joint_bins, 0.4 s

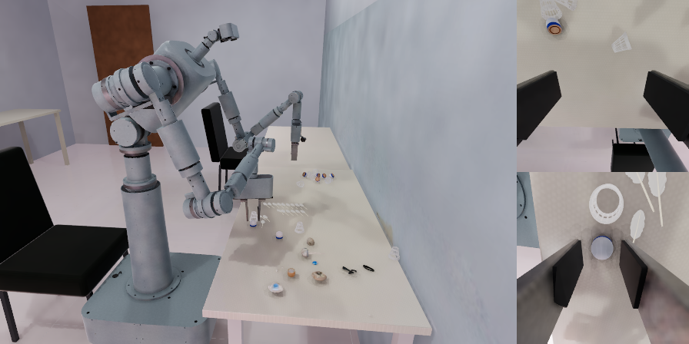R joints -23 91 -162 98 -159 104 -23, 287 -62 40, 0 0 -100, 99 16 0, 38. L joints -155 -89 102 -112 -7 132 -16, 449 414 160, -2 1 -100, 1 -100 -1, 88. Camera 425 -1216 657, -9 93 -34, 100 10 0

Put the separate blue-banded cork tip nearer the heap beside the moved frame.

133 113 133 145 139 135 129 107 128 128 128 128 128 128 128 254
